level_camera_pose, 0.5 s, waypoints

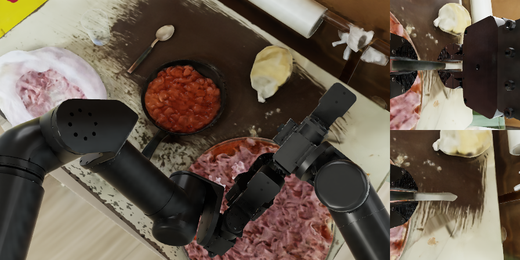R 228 824 312, 22 89 41, 76 11 -64, 15. L 178 840 256, 53 49 70, 76 10 -64, 15. Camera 913, 0 93 37, 100 0 0
R557706328522589541576511436015 L544710314553549570576510436015

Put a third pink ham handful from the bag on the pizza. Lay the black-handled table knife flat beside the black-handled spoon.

R557706328522589541576511436042 L544710314552549570576510436000
